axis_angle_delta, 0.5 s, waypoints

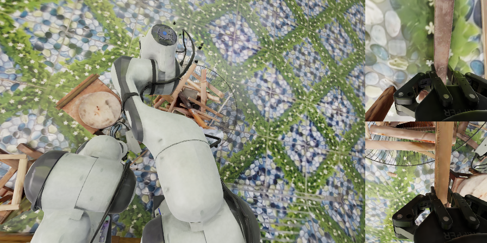R 632 -52 396, 4 10 -99, -80 60 3, 28. L 329 71 20, 1 1 -100, -93 -38 -1, 29. Camera 338 -24 1112, 14 -26 -95, -4 -97 26

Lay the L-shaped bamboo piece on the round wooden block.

right position: -0.1 -0.7 0.9; rotation: -0.89 0.43 -0.14 6.5; gripper: 0.0
left position: -1.2 -0.3 -0.4; rotation: -0.80 0.51 0.31 0.6; gripper: 0.0
